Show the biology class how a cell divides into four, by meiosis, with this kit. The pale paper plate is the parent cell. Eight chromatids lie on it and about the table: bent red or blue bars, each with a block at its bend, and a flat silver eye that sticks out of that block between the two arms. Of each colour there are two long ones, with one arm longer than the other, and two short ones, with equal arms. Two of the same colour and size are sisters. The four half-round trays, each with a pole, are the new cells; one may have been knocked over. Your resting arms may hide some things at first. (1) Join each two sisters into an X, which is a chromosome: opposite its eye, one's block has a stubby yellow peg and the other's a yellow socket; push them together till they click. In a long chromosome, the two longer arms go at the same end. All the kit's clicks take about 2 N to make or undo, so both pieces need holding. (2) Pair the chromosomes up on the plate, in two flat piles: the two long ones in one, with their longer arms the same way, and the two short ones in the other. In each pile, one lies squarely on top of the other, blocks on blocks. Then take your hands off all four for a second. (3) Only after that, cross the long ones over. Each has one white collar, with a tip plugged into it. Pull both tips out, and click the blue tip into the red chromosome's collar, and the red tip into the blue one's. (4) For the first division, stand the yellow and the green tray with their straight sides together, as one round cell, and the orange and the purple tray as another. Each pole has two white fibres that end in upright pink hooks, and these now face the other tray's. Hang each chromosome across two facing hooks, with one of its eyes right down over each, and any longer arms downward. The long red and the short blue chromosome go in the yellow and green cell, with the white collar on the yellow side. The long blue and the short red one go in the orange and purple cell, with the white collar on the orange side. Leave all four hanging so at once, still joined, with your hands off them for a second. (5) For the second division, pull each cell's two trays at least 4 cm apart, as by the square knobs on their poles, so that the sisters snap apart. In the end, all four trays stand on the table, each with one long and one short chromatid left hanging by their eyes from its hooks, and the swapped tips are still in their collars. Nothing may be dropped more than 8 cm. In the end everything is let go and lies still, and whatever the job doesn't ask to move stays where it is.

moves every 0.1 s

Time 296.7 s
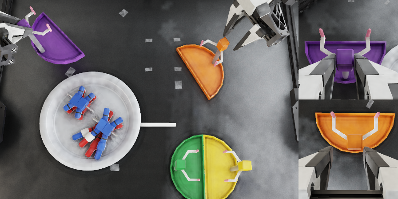C573 R549669335453583470449502586037 L435658338559565549567495426020

R505475494501497503500 L527498495505504502490
R503476486500496503500 L527498496505504502490
R500479481500495503500 L529497494505505502490
R498482476499494503500 L531497494505505501490
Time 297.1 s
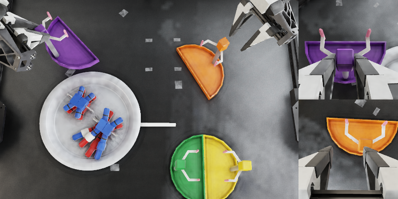C573 R550662330452581467445501583037 L445659336559565548566495425020

R497487472498494503500 L535497492505505501490
R496489470498494503500 L538497491505505501490
R495494473498495503500 L541496489505506501490
R494498477498496503500 L541498490505506501490
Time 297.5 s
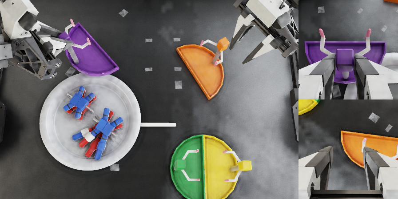C573 R549660321452579462439501579037 L458660332560565546563496423020

R494501481498497502500 L538497491505506501490
R493502484499497502500 L538497491504505500490
R493504486499497502500 L540497490504505500490
R494504487499497502500 L541497489504505500490
